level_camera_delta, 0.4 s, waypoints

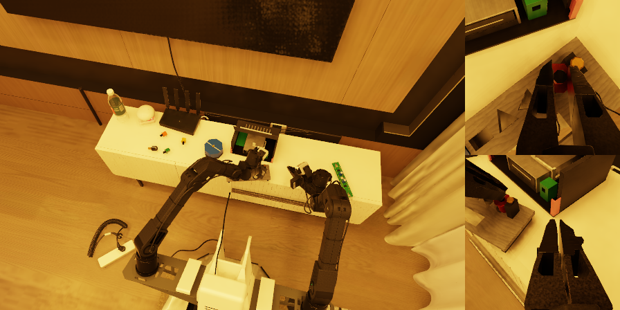R 267 1195 628, -51 31 80, 84 1 54, 0. L 142 1253 679, 43 69 59, 80 0 -60, 9. Camera 1320, 1 86 51, 100 -1 0

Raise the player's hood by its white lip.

R500500500500500500500 L503490500500499502491
